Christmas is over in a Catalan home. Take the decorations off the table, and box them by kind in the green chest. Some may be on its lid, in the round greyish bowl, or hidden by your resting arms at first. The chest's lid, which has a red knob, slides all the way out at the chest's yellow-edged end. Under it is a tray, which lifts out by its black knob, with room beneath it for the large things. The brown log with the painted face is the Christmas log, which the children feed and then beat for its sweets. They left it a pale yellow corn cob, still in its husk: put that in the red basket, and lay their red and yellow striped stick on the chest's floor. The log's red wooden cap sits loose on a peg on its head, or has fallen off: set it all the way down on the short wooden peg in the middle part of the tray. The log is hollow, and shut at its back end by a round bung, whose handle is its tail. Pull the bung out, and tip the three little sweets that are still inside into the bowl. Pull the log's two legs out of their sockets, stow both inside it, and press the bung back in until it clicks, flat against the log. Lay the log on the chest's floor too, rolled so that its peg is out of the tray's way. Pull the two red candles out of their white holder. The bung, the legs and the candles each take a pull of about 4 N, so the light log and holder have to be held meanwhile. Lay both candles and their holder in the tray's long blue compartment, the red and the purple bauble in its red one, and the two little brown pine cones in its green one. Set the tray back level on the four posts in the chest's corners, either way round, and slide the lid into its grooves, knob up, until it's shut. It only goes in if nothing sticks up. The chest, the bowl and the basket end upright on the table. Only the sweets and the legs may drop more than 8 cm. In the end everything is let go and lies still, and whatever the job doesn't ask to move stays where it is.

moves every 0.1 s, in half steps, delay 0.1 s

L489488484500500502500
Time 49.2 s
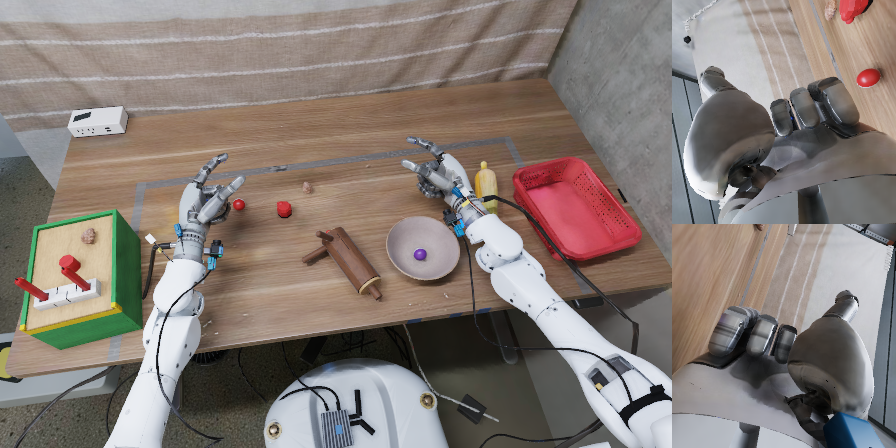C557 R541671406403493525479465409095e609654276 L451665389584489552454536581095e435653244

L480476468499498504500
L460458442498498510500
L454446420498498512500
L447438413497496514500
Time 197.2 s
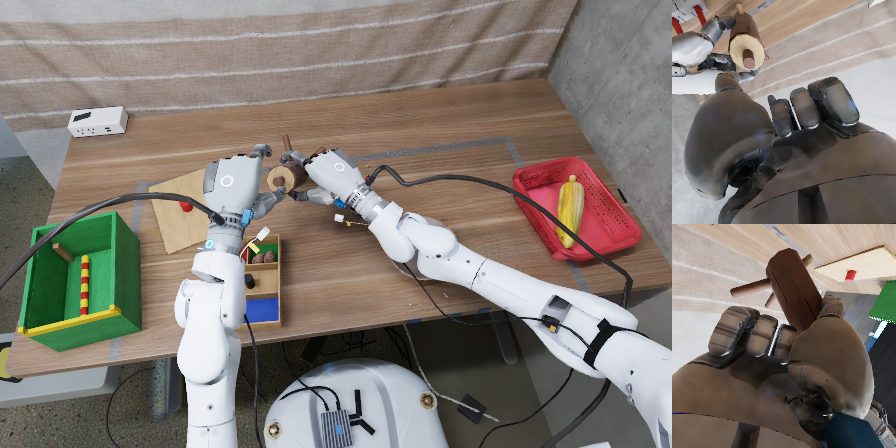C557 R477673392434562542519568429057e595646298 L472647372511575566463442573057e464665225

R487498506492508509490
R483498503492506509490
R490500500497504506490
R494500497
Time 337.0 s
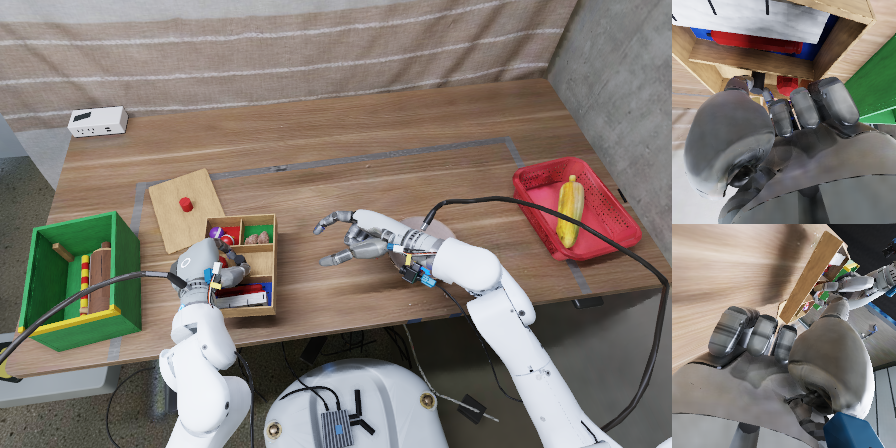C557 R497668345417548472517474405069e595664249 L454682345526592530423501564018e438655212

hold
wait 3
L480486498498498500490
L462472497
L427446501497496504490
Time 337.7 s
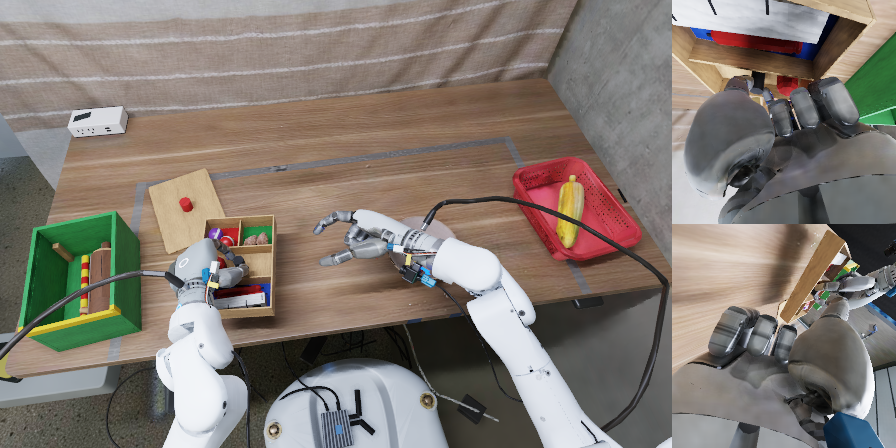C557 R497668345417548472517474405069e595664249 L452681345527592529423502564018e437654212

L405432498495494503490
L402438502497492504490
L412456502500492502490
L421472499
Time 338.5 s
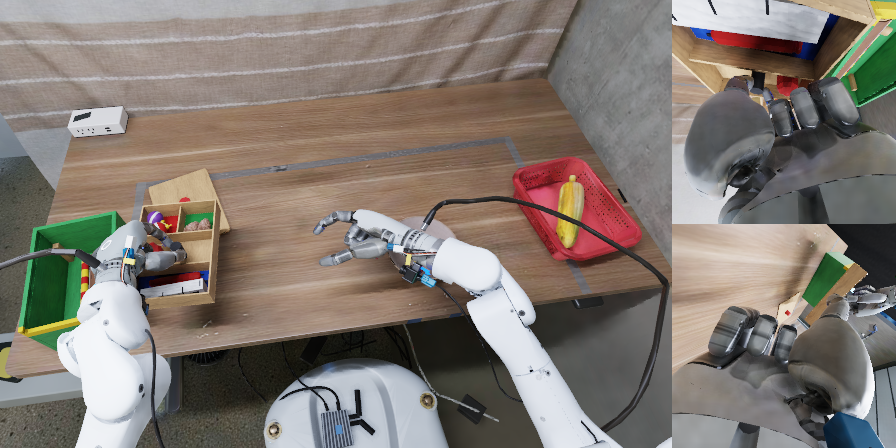C557 R497668345417548472517474405069e595664249 L425667344525593527420505559018e427647213

L437488498500494500490
L440494495500494500490
L434500494498494498490
L418498491500492498490
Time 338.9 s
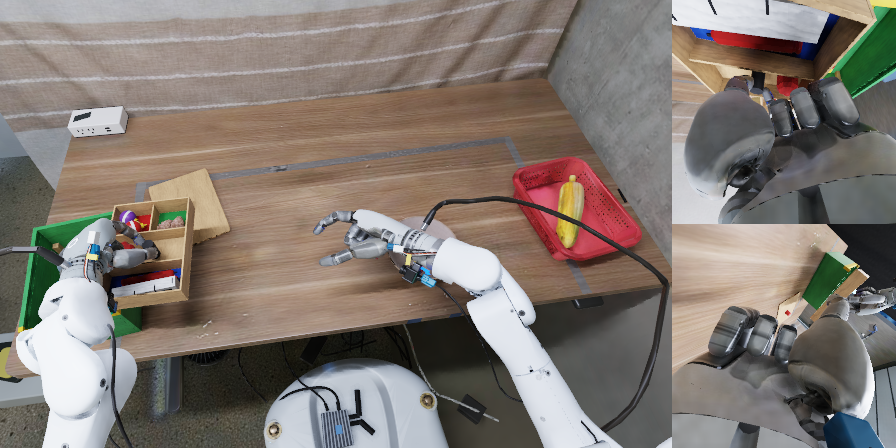C557 R497668345417548472517474405069e595664249 L413665344525593527418505557018e425646212

L438498493500494498490
L438502493500494498490
L432504493503494496490
L418504491503490496490
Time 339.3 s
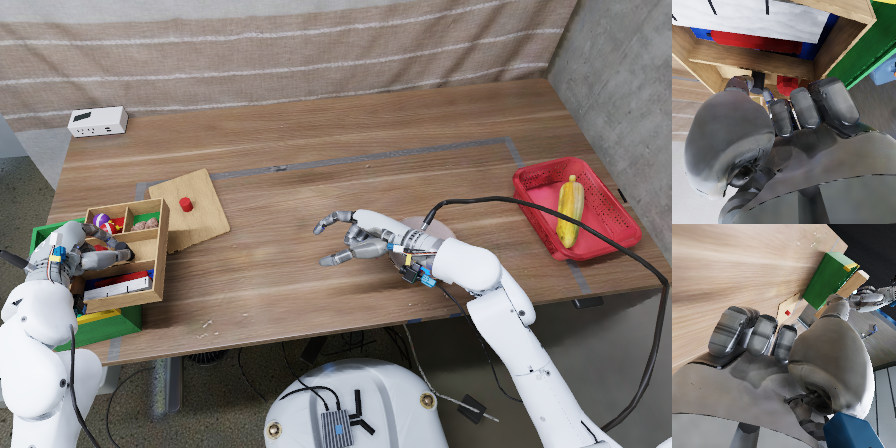C557 R497668345417548472517474405069e595664249 L401666343525593528416507554018e425645212

L438502493503492496490
L442498493505494497490
L440498493505494497490
L434498492505492497490
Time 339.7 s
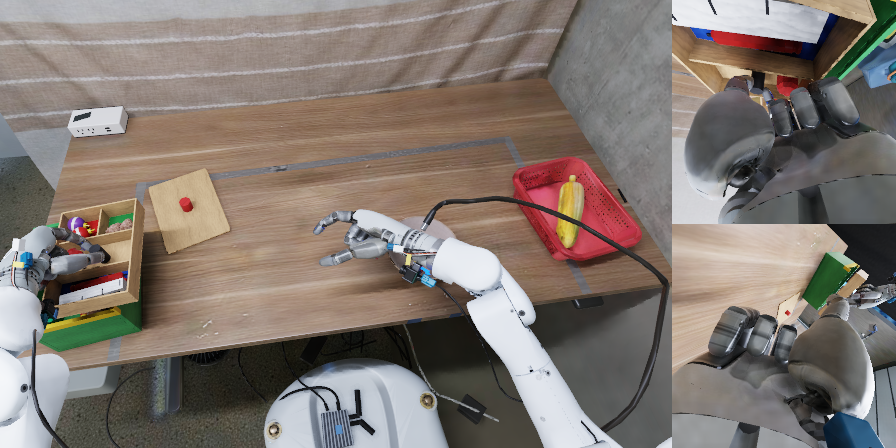C557 R497668345417548472517474405069e595664249 L389666341526591531414508551018e425645212

L448496494505494497490
L458496494505496497490
L466496496
L472498497502496498490
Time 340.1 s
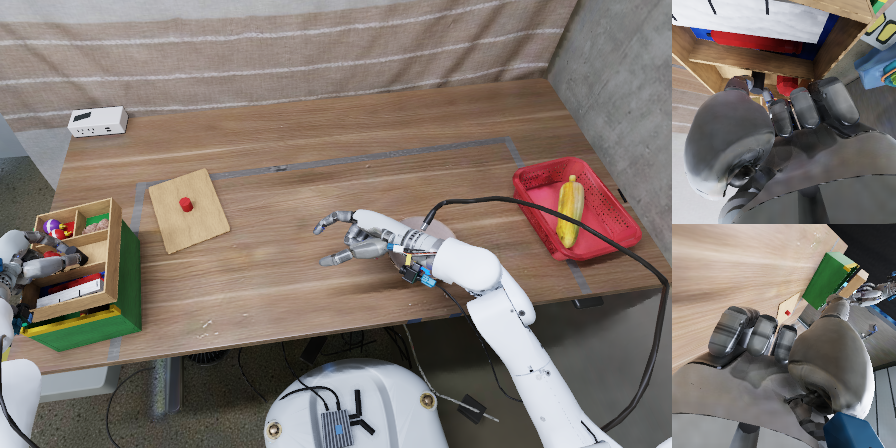C557 R497668345417548472517474405069e595664249 L380666340527590534413508548018e424645212

L478498498
L480496498504498499490
L482496499
L480498496502498498490
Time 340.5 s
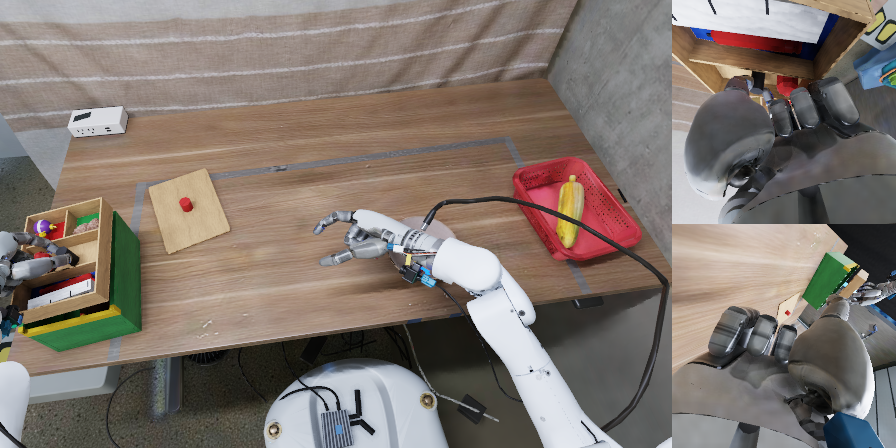C557 R497668345417548472517474405069e595664249 L376665340527589536412508547018e424645212

L482498497
L486498497502498498490
L494498499
hold
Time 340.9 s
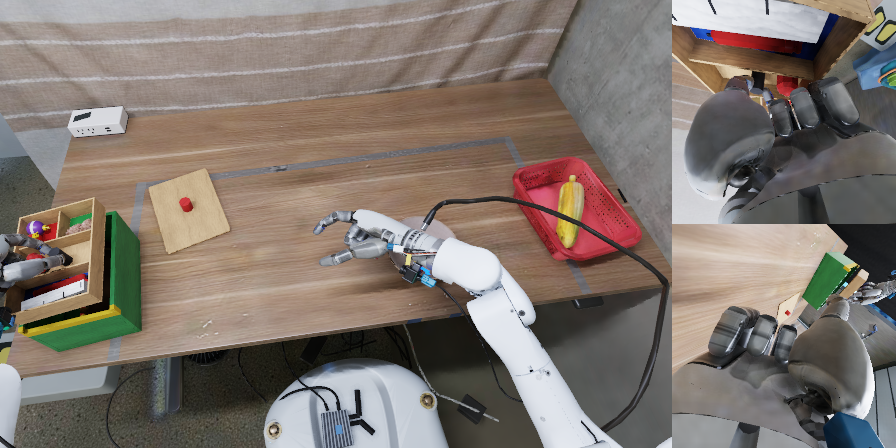C557 R497668345417548472517474405069e595664249 L374665339528589537412508547018e424645213

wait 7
L498504502
L499508504500498502490
L501520504
L506532503
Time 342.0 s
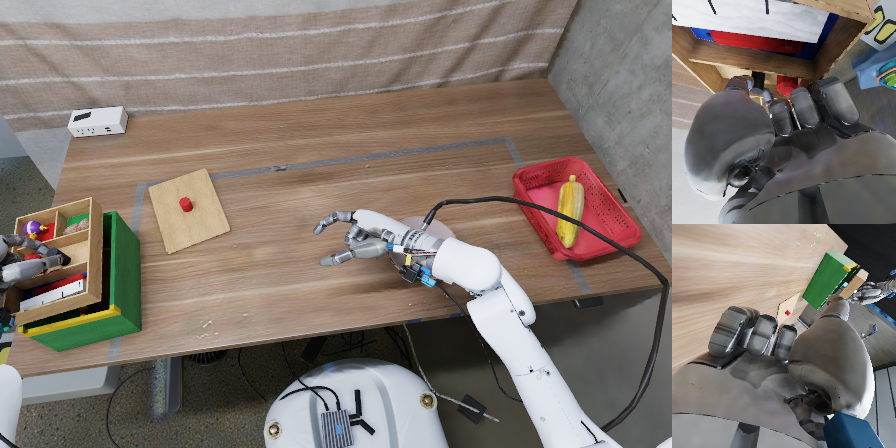C557 R497668345417548472517474405069e595664249 L373666339527589538411507546018e424645213

L502534502
L500530502
L495518505
L493508507
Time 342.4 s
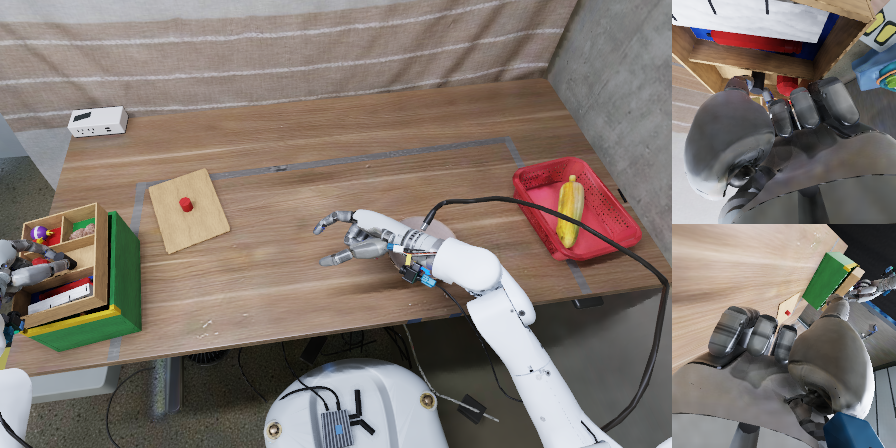C557 R497668345417548472517474405069e595664249 L373671340527589537411507545018e425646213

L490504508
L490504508
L493512505499500506490
L495518503499500508490
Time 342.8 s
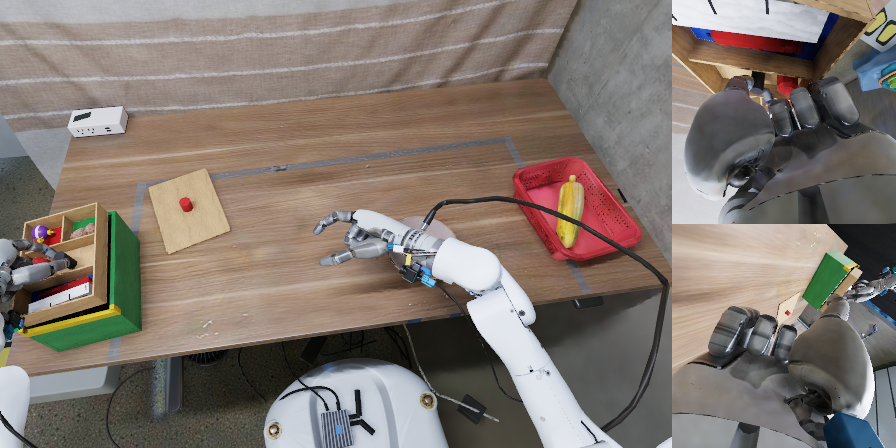C557 R497668345417548472517474405069e595664249 L371672341526589537411507546018e425646214

L502524502496500509490
L506528501494500511490
L509536498496500509490
L511540496497500507490
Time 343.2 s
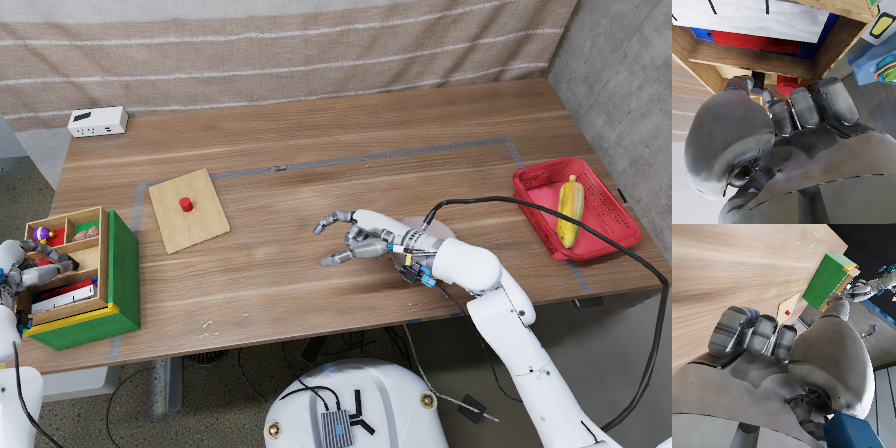C557 R497668345417548472517474405069e595664249 L371676342520591536411501546018e426647214

L511546494
L511546494
L509536496
L507528497
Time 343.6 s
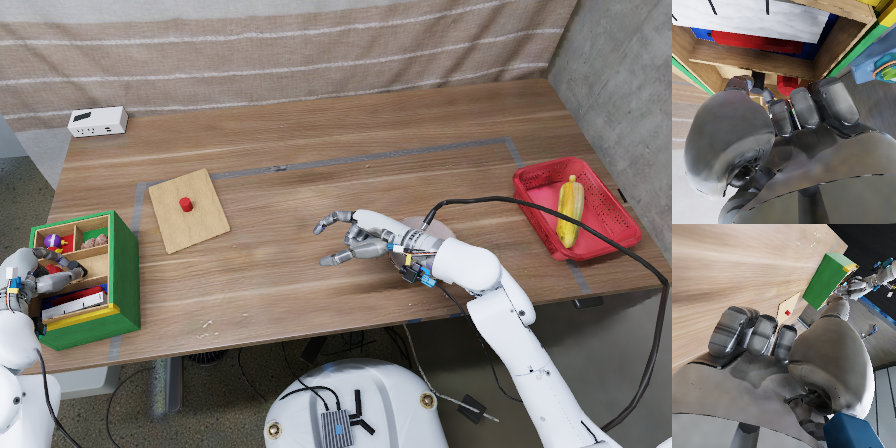C557 R497668345417548472517474405069e595664249 L372683341517592536411499546018e428648213

L505518497498500500526
L504512499498500500526
L504508499498502500519
L506508499
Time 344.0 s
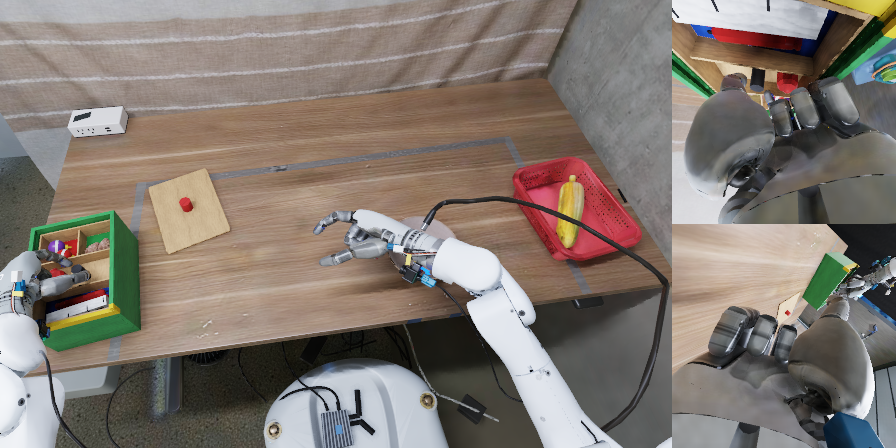C557 R497668345417548472517474405069e595664249 L372685341517592535411499545036e428648212

L504508499
L503508496
L503508496
L502458498
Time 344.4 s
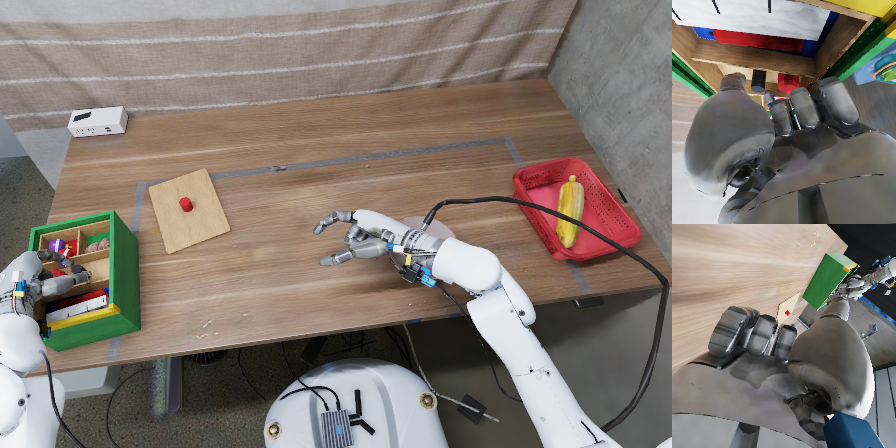C557 R497668345417548472517474405069e595664249 L373685341517592535411499546037e428648212

L502408500
L495368503504500503533
L495366503504498503533
L497418504502500502516
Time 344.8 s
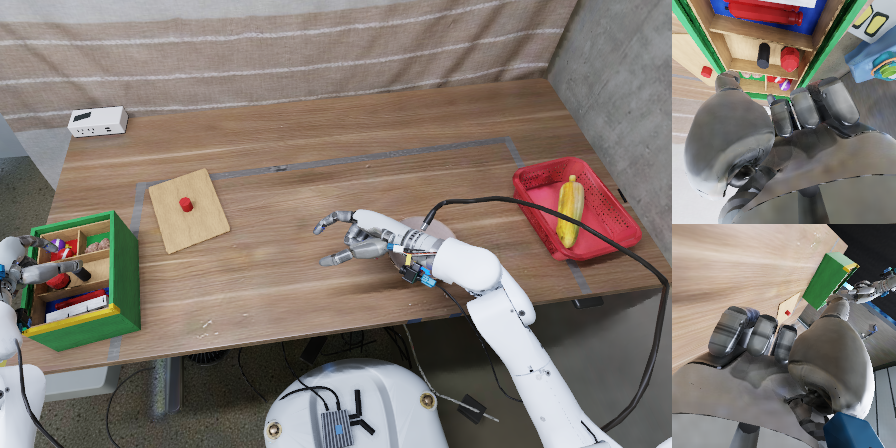C557 R497668345417548472517474405069e595664249 L373669340518592534411501546061e424645212

L497464504
hold
hold
hold
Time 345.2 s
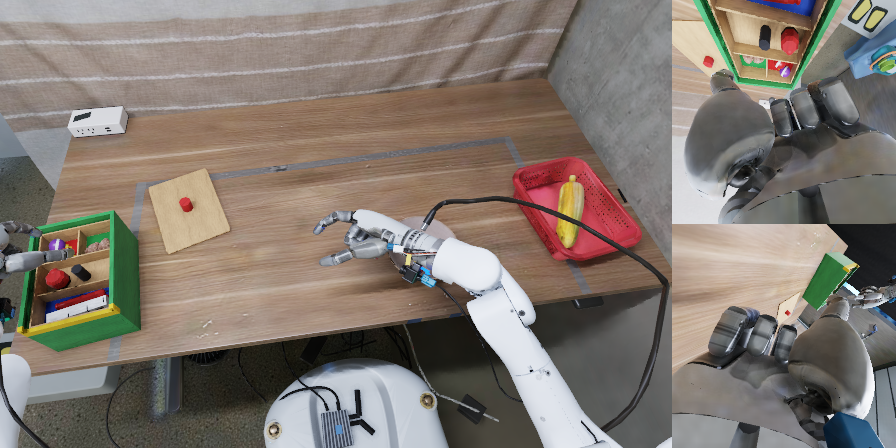C557 R497668345417548472517474405069e595664249 L373662341517592534411500546069e422643214

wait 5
L513502519500498500500
L524502537498496500500
L540504556498498502500
L545506565498498502500
L550508568498498502500
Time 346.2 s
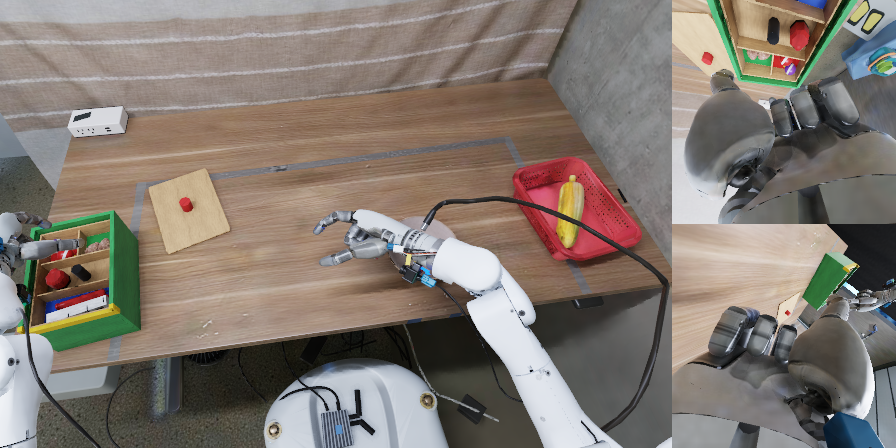C557 R497668345417548472517474405069e595664249 L377663348516593533410500543069e421643220

L546512570498496502500
L546518568496498501500
L546522568496498501500
L530514544
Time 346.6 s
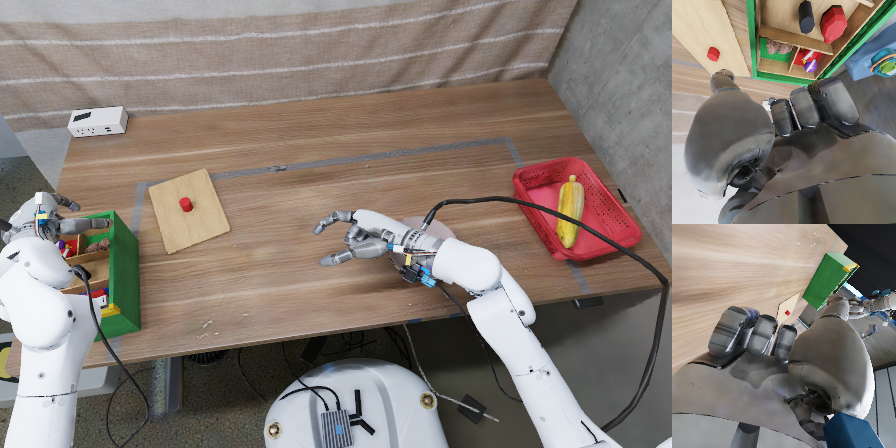C557 R497668345417548472517474405069e595664249 L385666360514594531408500540069e421644231

L531516542498500500500
L531524551498496500500
L543530563498496500500
L533518543
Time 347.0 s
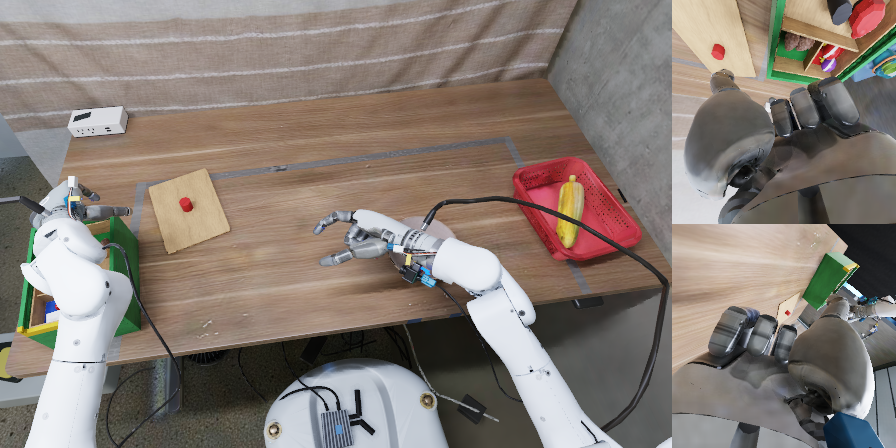C557 R497668345417548472517474405069e595664249 L390670369513595530408500538069e422644241

L529518542498500502500
L527526550
L542536561498498500500
L530524538
